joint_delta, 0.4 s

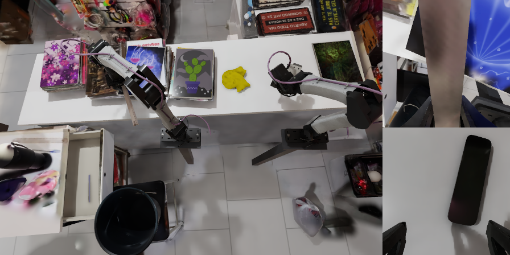R joints 40 81 40 -32 36 59, 265 -217 84, 55 -30 -78, -43 -90 4, 71. L joints 50 105 95 -86 -7 28, 189 566 176, -15 0 -99, 37 -93 -6, 21. Camera -250 195 1048, 27 6 -96, 2 -100 -5

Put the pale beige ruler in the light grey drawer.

R473560477565552573501 L600504451581475639489
